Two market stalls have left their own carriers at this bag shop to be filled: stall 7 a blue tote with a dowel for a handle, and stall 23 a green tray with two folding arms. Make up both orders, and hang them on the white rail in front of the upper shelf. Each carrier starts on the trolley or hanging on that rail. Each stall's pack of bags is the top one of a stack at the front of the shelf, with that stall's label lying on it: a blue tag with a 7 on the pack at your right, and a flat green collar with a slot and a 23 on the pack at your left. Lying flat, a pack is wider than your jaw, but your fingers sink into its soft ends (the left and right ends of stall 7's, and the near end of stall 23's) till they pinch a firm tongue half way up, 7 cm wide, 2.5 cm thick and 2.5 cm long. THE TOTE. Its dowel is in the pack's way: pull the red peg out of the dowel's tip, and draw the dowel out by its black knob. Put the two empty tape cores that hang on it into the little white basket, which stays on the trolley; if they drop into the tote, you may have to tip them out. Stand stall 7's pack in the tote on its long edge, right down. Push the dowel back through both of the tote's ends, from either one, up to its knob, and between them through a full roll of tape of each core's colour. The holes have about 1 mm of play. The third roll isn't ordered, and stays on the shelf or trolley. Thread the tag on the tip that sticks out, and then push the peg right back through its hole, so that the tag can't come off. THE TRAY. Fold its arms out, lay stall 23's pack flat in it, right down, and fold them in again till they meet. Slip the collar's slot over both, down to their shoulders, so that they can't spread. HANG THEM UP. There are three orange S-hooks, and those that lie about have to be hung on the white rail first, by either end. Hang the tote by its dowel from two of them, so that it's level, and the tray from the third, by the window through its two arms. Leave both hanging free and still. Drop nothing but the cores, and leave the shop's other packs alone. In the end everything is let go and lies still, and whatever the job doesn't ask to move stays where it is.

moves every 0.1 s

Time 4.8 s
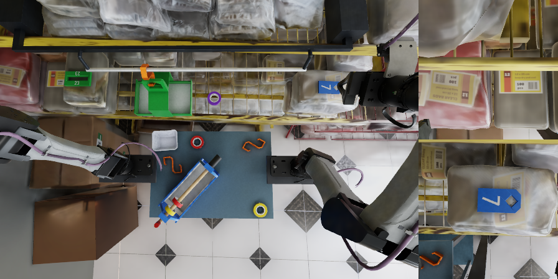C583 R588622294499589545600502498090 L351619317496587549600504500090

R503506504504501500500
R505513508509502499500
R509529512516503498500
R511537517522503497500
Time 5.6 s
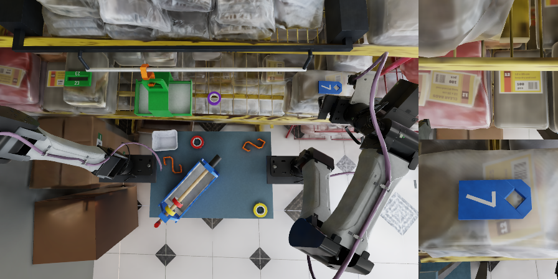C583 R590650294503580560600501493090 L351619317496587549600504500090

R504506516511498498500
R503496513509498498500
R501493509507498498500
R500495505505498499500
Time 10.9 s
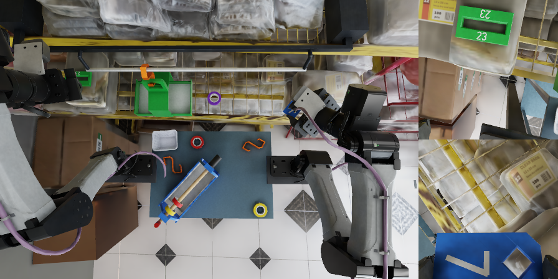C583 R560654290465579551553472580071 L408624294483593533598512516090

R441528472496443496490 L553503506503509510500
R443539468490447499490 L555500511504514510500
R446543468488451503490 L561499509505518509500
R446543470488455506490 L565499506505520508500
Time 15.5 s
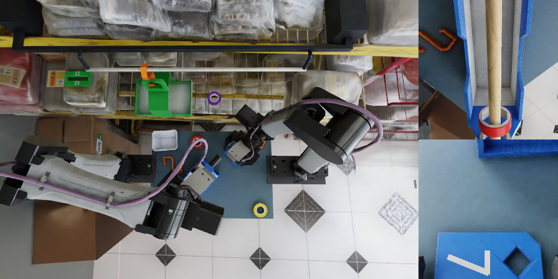C583 R520707255453575453430501571085 L479657226500600500573500432090

R503492498499500498500 L500504499500500499460
R506484497498500497500 L500508499500500499460
R505474501499500498500 L499512499500500500465
R503468504500500500500 L499515499500500500485
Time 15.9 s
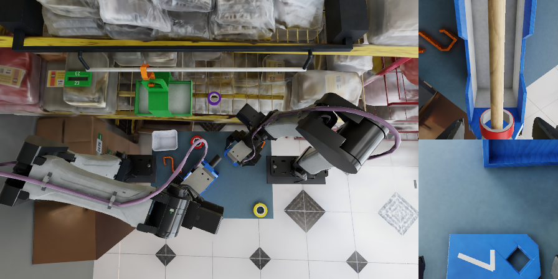C583 R520702255453575453429501571085 L479659226499600501573501432041

R502471506 L500515498499500499492
R503476504 L501516497
R504486500 L501516497
R504493499 L502516497
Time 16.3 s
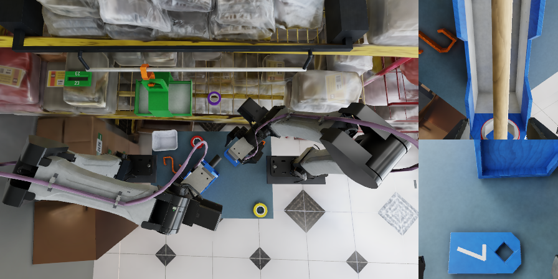C583 R520695256453575453429500571085 L478664226499600500573501432037

R503497499 L502516497
R500498501 L502517497
R499498503 L502517497499500499500
R498498504 L502517498
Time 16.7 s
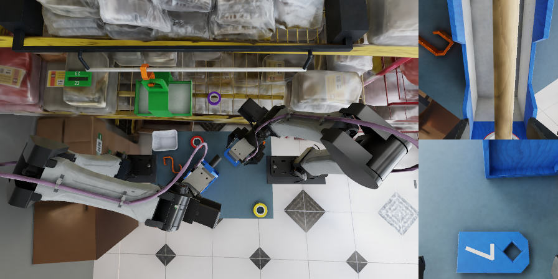C583 R521695256455575452429502571085 L478669226499600500573501432037

R498498503 L502512498
R498498502 L502507498
L502503498
L501503499
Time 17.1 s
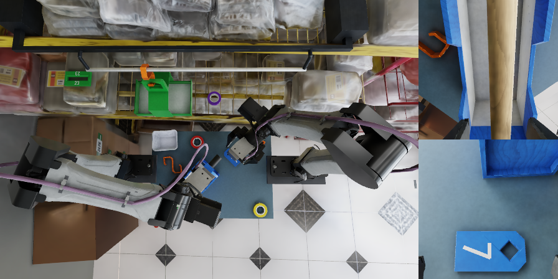C583 R521694256454575452429502571085 L478670225499600500573500432037

L500503499
L500503499
L500502499
hold
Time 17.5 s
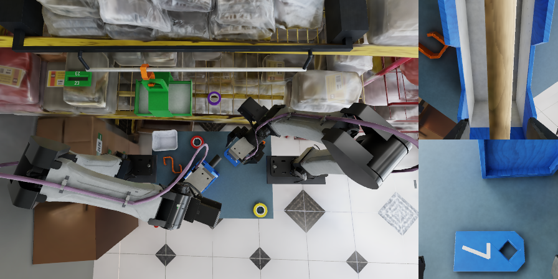C583 R521694256454575452429502571085 L478671225500600499573500432037

hold
hold
hold
L499500500501500500464
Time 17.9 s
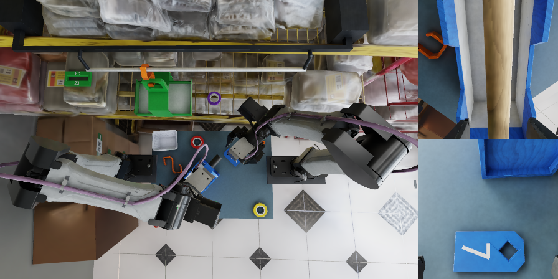C583 R521694256454575452429502571085 L478671225500600499573500432026

L500500500501500500464
L500500501501500501485
L500500501500500501490
L500500501500500500490
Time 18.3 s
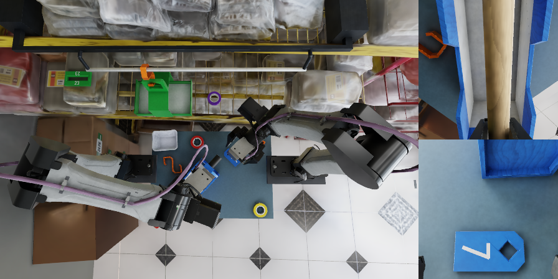C583 R521694256454575452429502571085 L478671225500600500573500432011

L500500501500500500490
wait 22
R504495502501503496500 L499492501501500501490
R508489504501505492500 L498484501
R514479508502510486500 L499475501501501501490
R520475511502514479500 L502467500500503500490
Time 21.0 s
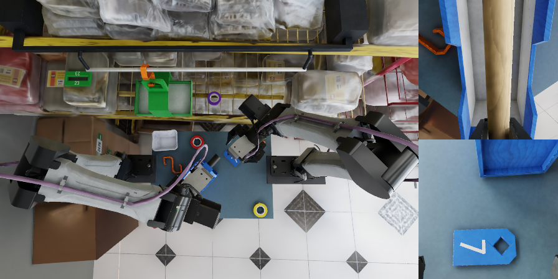C583 R521688259454577457433501574085 L477668225497600501573502431011

R525468516506519475500 L508468498499509498490
R529464520508523472500 L510473497499514498490
R532459522512526473500 L513483496499525498490
R533458523513528475500 L516488495499535498490
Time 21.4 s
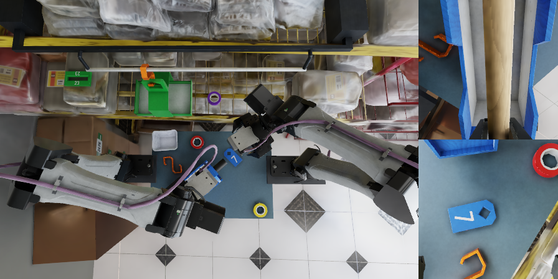C583 R524673266459588476450500587085 L480663224497600500561502421011

R536458521514529478500 L522490494499545498490
R537458520515529480500 L527490493498552497490
R535461519515528484500 L531490492498555496490
R533463519515527487500 L532490492497556496490
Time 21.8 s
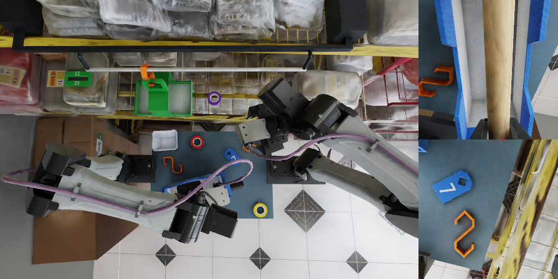C583 R532656272466594500474490596085 L486664222496600501517501401011

R529470517513524490500 L533490492497556496490
R524473515512522492500 L534490492497556496490
R519480513511517494500 L533490492497556496490
R514485512509514496500 L532490493498556496490
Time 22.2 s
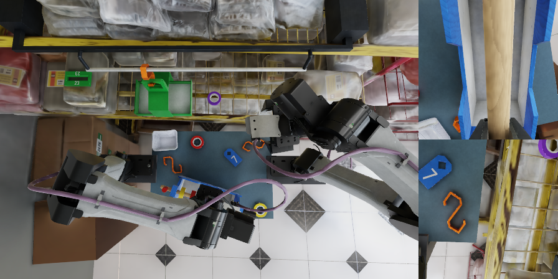C583 R538648275471595515491482598085 L494664220496600500464499407011

R510492511507510496500 L531490493498556496490
R506496510505507497500 L532490493498555496490
R503498509504504497500 L531489494498550496490
R501498508504503498500 L530489494498544497490
